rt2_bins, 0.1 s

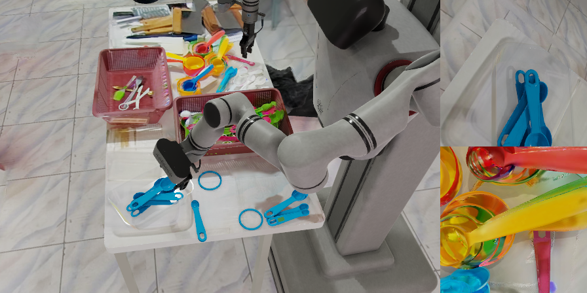R 111 -561 51, 0 -1 -100, -65 -76 1, 31. L 448 26 121, 36 -27 -89, 41 -82 41, 62. Camera 446 683 963, -12 -65 -75, -98 18 1

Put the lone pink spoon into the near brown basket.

0 129 128 122 128 128 128 134 128 128 128 128 128 128 0
